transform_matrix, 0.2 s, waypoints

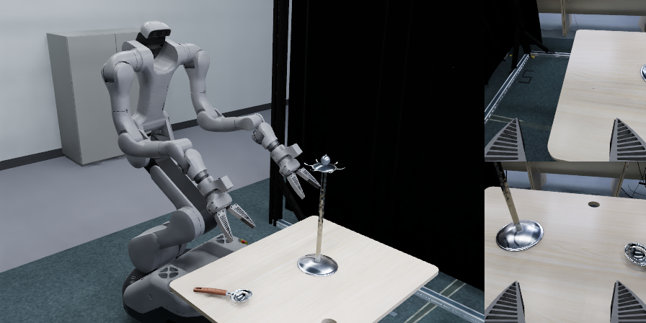R 504 -223 123, 75 1 -66, 2 -100 1, 119. L 516 240 133, 76 3 -65, 1 -100 -3, 119. Base. Camera 1475 -1450 970, -58 74 -34, 78 62 0
right matrix: 0.663 0.022 0.748 0.504 0.020 -1.000 0.012 -0.223 0.748 0.007 -0.664 0.123; gripper: 0.119
left matrix: 0.654 0.011 0.757 0.516 -0.015 -1.000 0.028 0.240 0.757 -0.029 -0.653 0.133; gripper: 0.119
base: 0.000 0.000 0.000

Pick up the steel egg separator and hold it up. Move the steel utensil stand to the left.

right matrix: 0.663 0.022 0.748 0.504 0.020 -1.000 0.012 -0.223 0.749 0.007 -0.663 0.123
left matrix: 0.653 0.011 0.757 0.516 -0.015 -1.000 0.028 0.240 0.757 -0.029 -0.653 0.133
base: 0.009 -0.004 0.013
